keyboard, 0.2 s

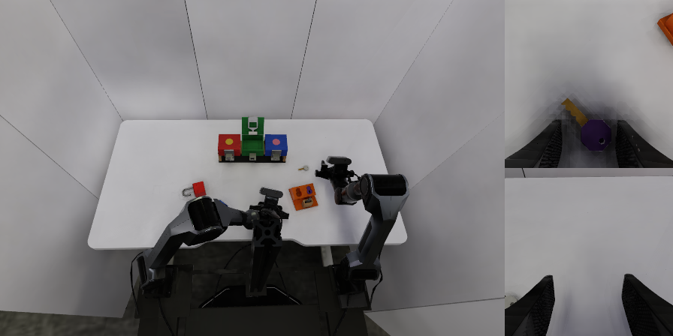R 333 936 568, 0 48 88, 100 0 0, 52. L 87 990 397, 11 83 54, 97 2 -23, 40. Camera 1003, 2 86 50, 100 -2 0

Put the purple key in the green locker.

L> a1 x1
